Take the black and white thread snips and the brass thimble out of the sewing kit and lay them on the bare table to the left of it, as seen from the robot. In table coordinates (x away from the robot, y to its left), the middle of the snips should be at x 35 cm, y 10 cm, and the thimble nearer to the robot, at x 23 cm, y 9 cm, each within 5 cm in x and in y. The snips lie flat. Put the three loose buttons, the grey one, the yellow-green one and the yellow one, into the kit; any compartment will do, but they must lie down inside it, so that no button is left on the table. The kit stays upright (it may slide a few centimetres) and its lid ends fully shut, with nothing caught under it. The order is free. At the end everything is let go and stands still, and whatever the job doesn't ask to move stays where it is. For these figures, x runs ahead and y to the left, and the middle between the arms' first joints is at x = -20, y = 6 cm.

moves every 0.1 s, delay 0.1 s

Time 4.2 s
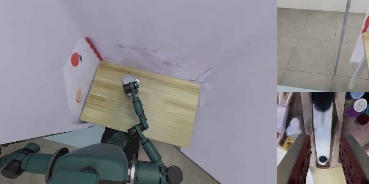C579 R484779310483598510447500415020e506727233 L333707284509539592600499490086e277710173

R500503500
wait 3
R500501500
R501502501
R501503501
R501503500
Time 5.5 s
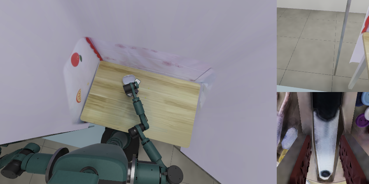C579 R485783311483598510447500415020e507728232 L333707284509539592600499490086e277710173

R500503500
R500502500
R500502500
R500503500
R500500500
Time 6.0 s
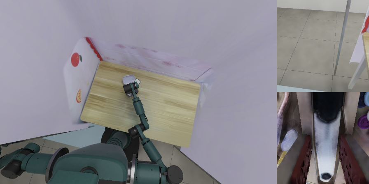C579 R485784311483598511447500415019e507728232 L333707284509539592600499490086e277710173

R500500500
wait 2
R500501500500500500491
R500501500500500500491
R500501499500500500494
hold
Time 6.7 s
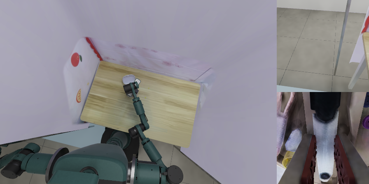C579 R485784312483598512447501415012e507728233 L333707284509539592600499490086e277710173

hold
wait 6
R500491499
R500481499
R485477504505496498500
R470477507509492496500
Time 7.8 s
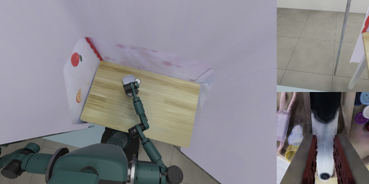C579 R484780311484598511448501415011e506727233 L333707284509539592600499490086e277710173

R464477507510491496500
R464476508511491496500
R465477507511491495500
R465477507511491495500
R479487504506494498500
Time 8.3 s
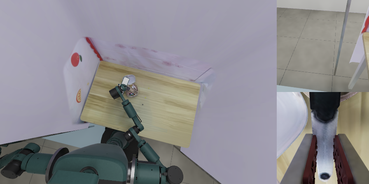C579 R466767316488595528463522410011e498723230 L333707284509539592600499490086e277710173

R495497501e503500501
hold
hold
hold
hold
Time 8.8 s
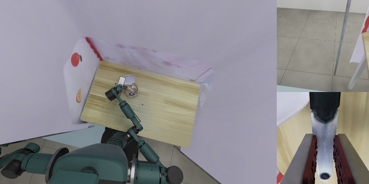C579 R462764317488594532467526409011e497722230 L333707284509539592600499490086e277710173

R497505502501500499500e500501499
R487518506504498498500e498502496
R477533509508495497500e497504493
R472543508509493496500e497505491
R472545505508492496500e496503492
R477539501507493497500e496503493
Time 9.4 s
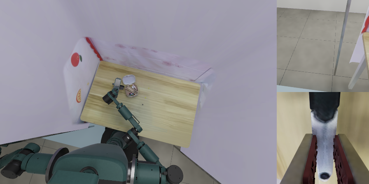C579 R452779320490591541476538411011e496723227 L333707284509539592600499490086e277710173

R486525498504496499500e498503494
R495510499e500502498
R500502500
hold
hold
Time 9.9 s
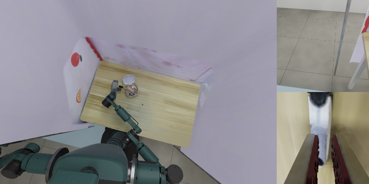C579 R447789320490589545481543412009e495724225 L333707284509539592600499490086e277710173

hold
R500497500500500500511
R500494500500500500511
R518485501501493496500
R537476502501486492500
R544473504501485491500
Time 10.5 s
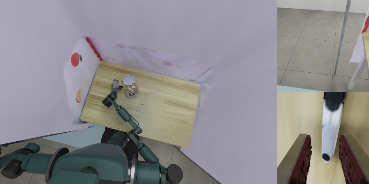C579 R452783320490589545490544411019e496726225 L333707284509539592600499490086e277710173

R543475503500485491500
R524486501502474486500
R506497500504462481500
R500501499504459480500
R500500500504459480500
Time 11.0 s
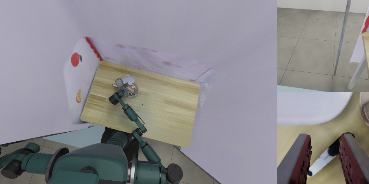C579 R465775321491589544548543424019e504731226 L333707284509539592600499490086e277710173

R501500500504459479500
R500500500504459479500
R500500500502478489500
R501500500500496498500
hold
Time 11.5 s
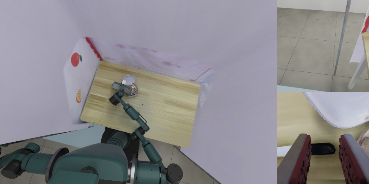C579 R466775321492589544592524470019e509731229 L333707284509539592600499490086e277710173

hold
R505502501500498498500e503502500
R519506503501491493500e512506501
R533510504501484488500e521510502
R539512502501482486500e525510502
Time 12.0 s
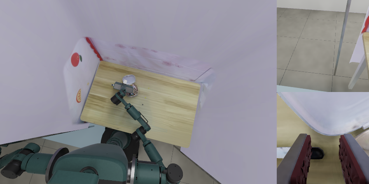C579 R471777322494589544597517480019e511732229 L333707284509539592600499490086e277710173

R536511501500483487500e523510501
R524508500499489491500e515505501
R510504500500496496500e506502500
R502501500
hold
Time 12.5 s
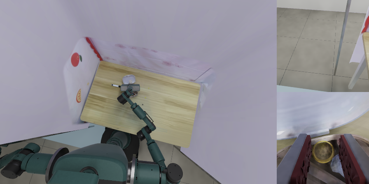C579 R484781322500590544600500500019e520736230 L333707284509539592600499490086e277710173

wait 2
R500501500
R500503500
R499503500
R499503499
R499503499
R499503499
